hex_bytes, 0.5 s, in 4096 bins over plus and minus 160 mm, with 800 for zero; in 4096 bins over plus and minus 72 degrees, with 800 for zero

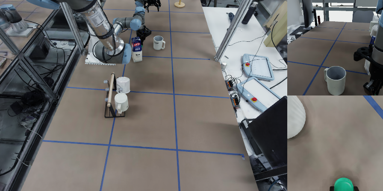R -25 894 1200, 0 100 0, -70 0 -71, 33. L 89 685 1385, 16 47 -87, -98 0 -18, 88. Camera 916, 0 82 57, 100 0 0

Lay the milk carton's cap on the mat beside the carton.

7FE8008088008008006C9800804802800800800009
